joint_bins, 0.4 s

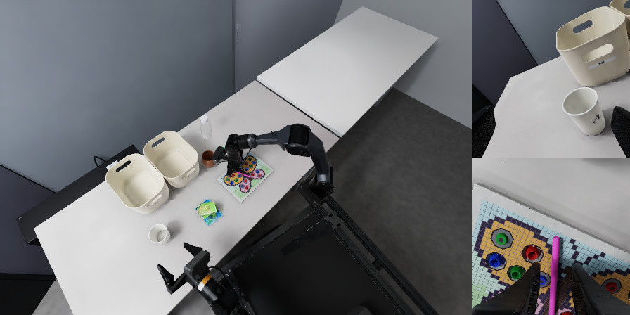R joints 39 120 -83 2 59 5, 335 -89 49, -1 -1 -100, 41 -91 0, 28. L joints -8 6 -4 33 17 -4, 180 337 198, 97 18 -18, 8 -87 -48, 100. Camera -7 246 972, 36 -36 -86, -70 -72 1

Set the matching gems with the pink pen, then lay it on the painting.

127 112 116 129 147 127 102 128 128 128 128 128 128 255
